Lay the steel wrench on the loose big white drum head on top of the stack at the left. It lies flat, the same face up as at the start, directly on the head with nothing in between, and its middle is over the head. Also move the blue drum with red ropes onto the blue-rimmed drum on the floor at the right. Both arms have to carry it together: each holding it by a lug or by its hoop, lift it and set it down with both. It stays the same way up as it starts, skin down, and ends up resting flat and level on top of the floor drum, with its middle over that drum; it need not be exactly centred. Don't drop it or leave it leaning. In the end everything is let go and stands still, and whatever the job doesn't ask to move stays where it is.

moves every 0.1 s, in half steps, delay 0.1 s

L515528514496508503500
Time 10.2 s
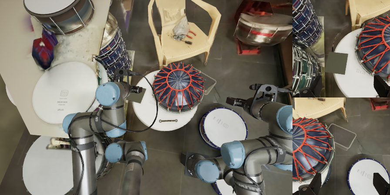C571 R597672303509587549598501482088 L460675326507588547599501484087

L552602539485530507500
L608704556472556515500
L653788535463578521500
L610704510475554517500
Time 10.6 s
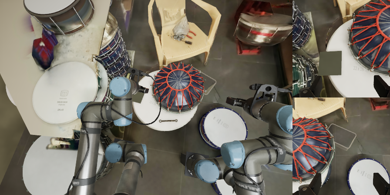C571 R597672303509587549598501482088 L476705333511594531590504456087

L604702471477554516500
L596692446479552516500
L598702433476554515500
L542592464489524506500
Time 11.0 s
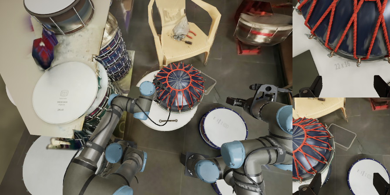C571 R597672303509587549598501482088 L495742325509599513569503428087

L508522490498506502500
hold
hold
hold
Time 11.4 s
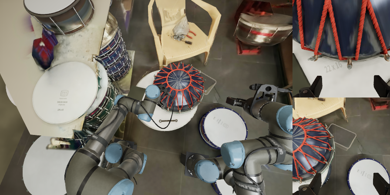C571 R597672303509587549598501482088 L496744324508599512567503426087

hold
R500500502
R499500506500496498500
R497500515497490496500
R494502523495484493500
R494502532492480491500
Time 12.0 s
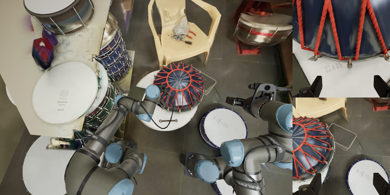C571 R597673305508588548599498487088 L496744324508599512567503426087

R493504538492476489500
R492504544492472487500
R489506553492468487500
R488510559489464486500
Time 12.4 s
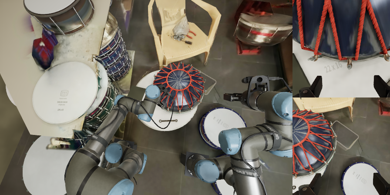C571 R595674314507590544599489507088 L496744324508599512567503426087

R488514565487460486500
R488518569487456484500
R487522574487452484500
R486528578487450484500
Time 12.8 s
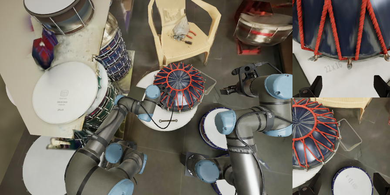C571 R593677325504592538593482532088 L496744324508599512567503426087

R486532582487448484500
R487538586485448486500
R487544586485446486500
R488550588486444488500
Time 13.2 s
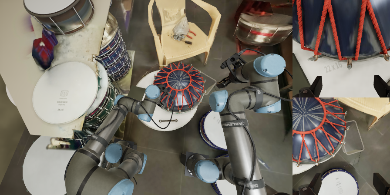C571 R590685342501596530572479566088 L496744324508599512567503426087

R489556585488442488500
R490562587488442490500
R489568585486442490500
R491572583486442492500
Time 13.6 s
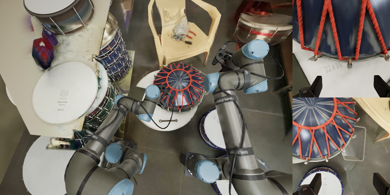C571 R588695356498597523546481587088 L496744324508599512567503426087

R492576581487442494500
R494580576489444496500
R493580572489446498500
R494582566489448498500
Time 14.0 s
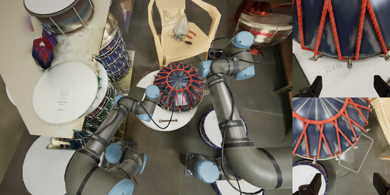C571 R587711371494599513507488599088 L496744324508599512567503426087

R493582564490450500500
R494584558492452499500
R497580551492454501500
R498576545494458501500
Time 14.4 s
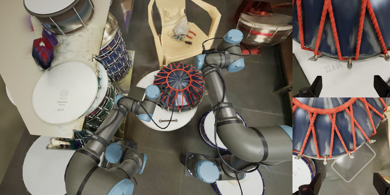C571 R586725381492600505477493597088 L496744324508599512567503426087

R497572541494462501500
R496566535494466501500
R498560531494470503500
R500550524496476503500
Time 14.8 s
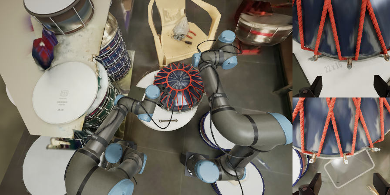C571 R586737388490600500457496590088 L496744324508599512567503426087

R499542518496480503500
R501530514498486500500
R499520508498490500500
R501510504
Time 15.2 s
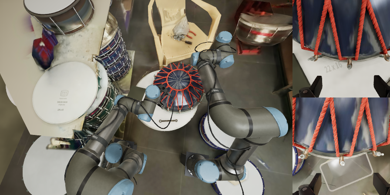C571 R586742390490599498450497586088 L496744324508599512567503426087

R500504502
hold
hold
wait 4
R500512498500502500460 L502512500500500500460
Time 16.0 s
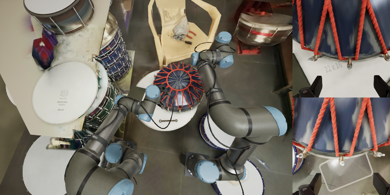C571 R586742390490599498449497586087 L496744324508599512567503426086

R499522494500502500460 L504522499498500500460
R499532492500502500460 L506530499498500500460
R499530492500500500465 L504528499498500500466
R497524494500500500481 L504524499500500500482
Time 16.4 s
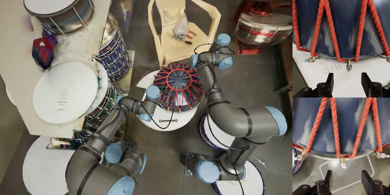C571 R586747389490599498450497587040 L497749324508599512567503426040

R497522496498500500489 L504522499500500500488
R497522496 L504520501
R497522496 L502522502
R497518496 L502520502
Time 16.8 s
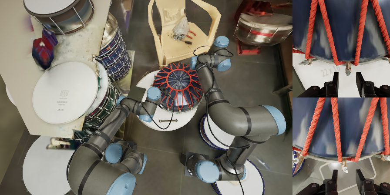C571 R585750388489599497450497587035 L497752324508599512567503426033

R498518498 L502518500
R498516498 L502516500
R498514498 L502514500
R497514496 L502514500
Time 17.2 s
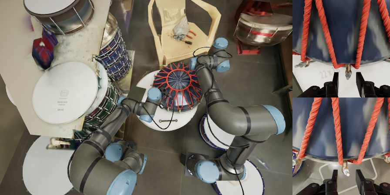C571 R585753388489599497450497587035 L498755324508599512567503426033

R498512498 L502512500
R498512498 L500512500
R498510498 L500510500
R496510499 L500510500
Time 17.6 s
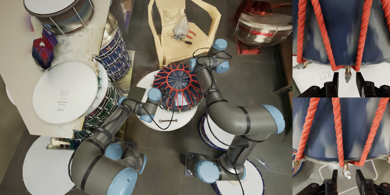C571 R585755388489599497450497587035 L498757324508599512567503426033

R496508499 L500510500
R498508498 L500508500
R498508498 L500508500
R498508498 L502506500
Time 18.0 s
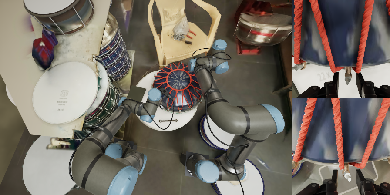C571 R585756388489599497450497587035 L498758324508599512567503426033

R498506498 L502508500
R498506498 L502508500
R498508498 L500508500
R498508498 L500508500
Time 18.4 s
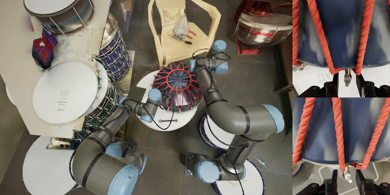C571 R585757388489599497450497587035 L498759324508599512567503426033

R498508498 L500506500
R498506498 L500508500
R498508498 L500506500
R498506498 L500506500
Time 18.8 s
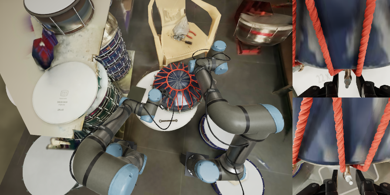C571 R585758388489599497450497587035 L498760325508599512567503426033

R498504498
hold
hold
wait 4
R500500500502500500466 L500502500500500500466
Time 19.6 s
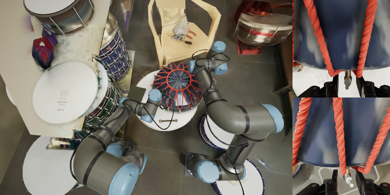C571 R585759387489599497450497587035 L498760325508599512567503426033

R500500500502500500466 L500500500500500500466
R500498500500500500468 L500500500500500500468
R500496502500500500484 L500500500500500500485
R500496502500500500486 L500500500500500500486
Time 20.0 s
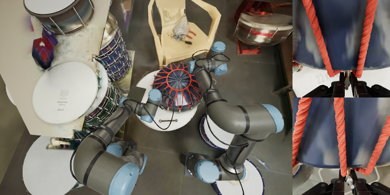C571 R585759387489599497450497587014 L498760324508599512567503426014

R500500502502500500486 L500500500500500500486
R500500502500500500486
hold
hold
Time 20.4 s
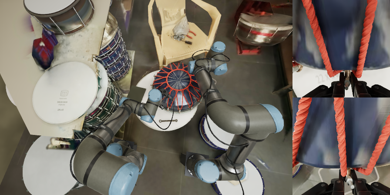C571 R585759387489599497450497587014 L498760324508599512567503426014

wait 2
R500496500 L500494500
R500490500 L500490500
R500478502 L500478500
R501468504 L499468504
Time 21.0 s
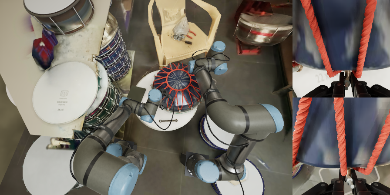C571 R585758387489599496450498587014 L498759324508599511567503426014

R499460504 L499462504
R499460504 L497464505
R499460504 L497464505
R499462504 L497466507
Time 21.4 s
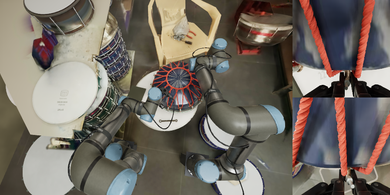C571 R584751388489599496450498587014 L498753324508599511567503426014

R500476502 L499476504
R500486502 L499488504
R500494502 L498496502
R502494502 L499496504
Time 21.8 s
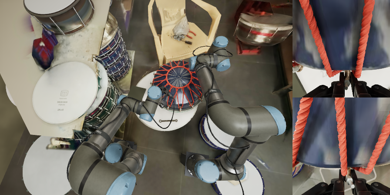C571 R584749388489599497450498587014 L498751325508599511567503426014

R502494502 L499496504
R502496502 L499496504
R502496502 L499496504
R502496502 L499496504
R502496502 L500496502
R502496502 L500496502
R502496502 L500496502
R502496502 L499496504
R502496502 L499496504
R511494494 L510496498
R522494488 L519496491
R529494482 L528496485
R529496482 L526498485
R529496482 L526498487
R529496482 L526498487
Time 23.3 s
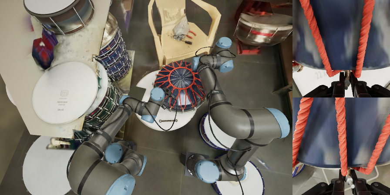C571 R590749384489599497450498587014 L504750321508599511567503426014

R530496484 L526498487
R529496482 L526498487
R529496482 L524498487500502500490
R529496482502502500490 L524498489
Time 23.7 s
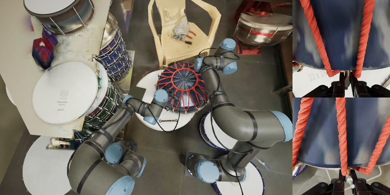C571 R595748381489599497450498587014 L508750319508599511567503425014

R529496482 L524498487
R529496482 L526498487
R527496483 L524498487
R529496482500502500490 L523498490502502500490
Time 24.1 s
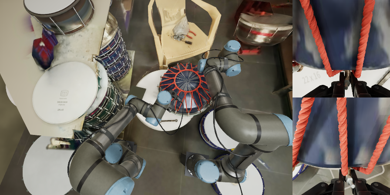C571 R600748378489599497451497587014 L513750316509599511566503425014

R529496480 L522498488
R529496480 L522498488
R529498480502502500490 L524500487
R529496482 L523498490500502500490
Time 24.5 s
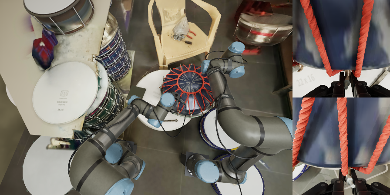C571 R605748374489599498452497588014 L517750314509599512565503424014

R529496482 L523498490
R527496483500502500490 L523498490
R529498480 L524500487500502502490
R529496480500504500490 L522498488
